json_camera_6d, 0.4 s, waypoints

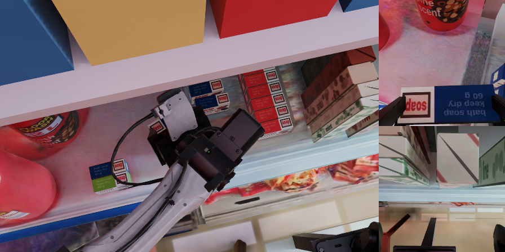R 375 -3 601, -10 -20 97, 97 -22 5, 98. L -41 -6 769, -44 -41 80, 83 -53 19, 68. Camera 885, 0 -25 -97
{"right": {"position": [0.375, -0.003, 0.601], "rotation": [-0.201, -0.956, -0.216, 0.975, -0.217, 0.053], "gripper": 0.098}, "left": {"position": [-0.041, -0.006, 0.769], "rotation": [-0.342, -0.747, -0.570, 0.828, -0.526, 0.193], "gripper": 0.068}}

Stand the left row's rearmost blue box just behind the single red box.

{"right": {"position": [0.375, -0.003, 0.601], "rotation": [-0.201, -0.956, -0.216, 0.975, -0.217, 0.053], "gripper": 0.098}, "left": {"position": [0.024, -0.026, 0.768], "rotation": [-0.205, -0.811, -0.548, 0.945, -0.309, 0.104], "gripper": 0.063}}
